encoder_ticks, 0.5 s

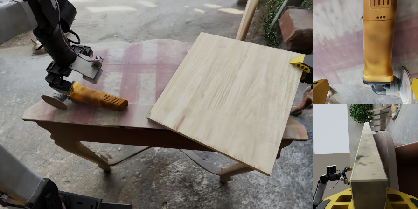R joints -20 153 113 -36 -84 13, 530 -323 52, 36 93 -10, -1 -10 -99, 17. L joints 3 107 88 -68 -5 102, 357 347 121, 3 9 -100, -99 15 -2, 94. Camera 55 3 568, 46 16 -87, 17 -98 -9
1826,3791,3339,1637,1090,2194,17,2087,3265,3047,1270,1988,3210,94

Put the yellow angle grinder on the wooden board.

1827,3788,3338,1633,1072,2197,3,2086,3273,3039,1250,2048,3209,94
